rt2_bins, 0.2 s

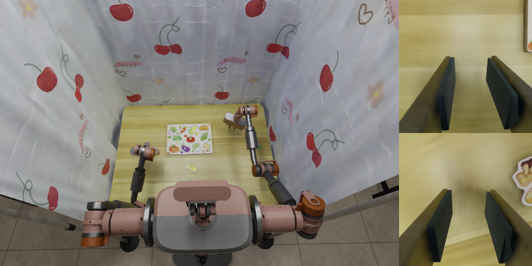R 641 -214 49, 22 3 -98, -40 -91 -12, 27. L 448 308 90, 34 0 -94, 0 -100 0, 25. Camera -122 6 1382, 48 0 -88, -2 -100 -1

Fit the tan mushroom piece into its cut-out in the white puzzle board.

0 124 106 127 127 141 81 167 128 128 128 128 128 128 170
